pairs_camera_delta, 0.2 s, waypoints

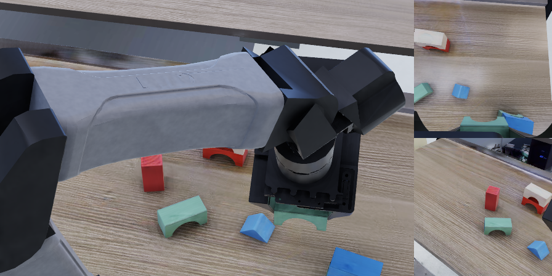R 107 83 767, 14 24 96, 98 10 -17, 57. Camera 764, 0 -65 -76

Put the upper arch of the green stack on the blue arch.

position x=+55 y=+33 z=-7 rotation rx=-1.0 ry=+4.6 rz=+8.8 grip=-10
